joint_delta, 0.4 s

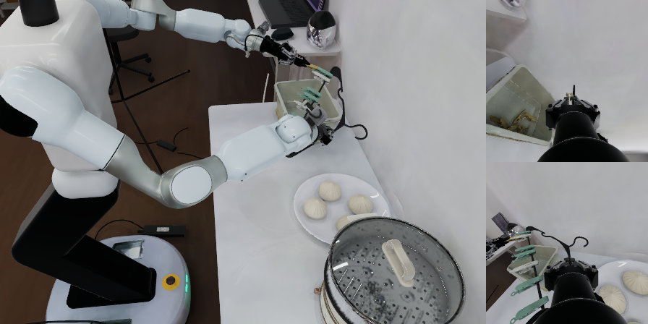R joints -9 80 -22 53 64 -30 1, 759 83 188, 64 59 -49, 47 -81 -35, 6. L joints 15 -32 25 -60 -133 31 15, 731 370 280, 82 -52 -24, 3 -38 92, 12. Camera 357 -862 974, 8 72 -69, 99 -11 0

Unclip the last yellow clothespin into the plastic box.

R500500500500500500500494 L529471518561541491577513
